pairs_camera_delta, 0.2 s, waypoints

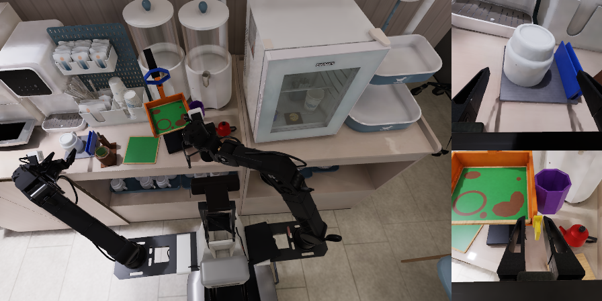R -112 -97 860, -33 -57 75, 93 -31 18, 21. L -681 8 999, -2 -74 68, 97 -17 -15, 99. Camera 917, -2 -52 -86

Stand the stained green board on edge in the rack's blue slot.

R: position x=+0 y=+0 z=+0 grip=+1 | L: position x=+2 y=-1 z=-2 rotation rx=+0.0 ry=+0.4 rz=-0.1 grip=-3
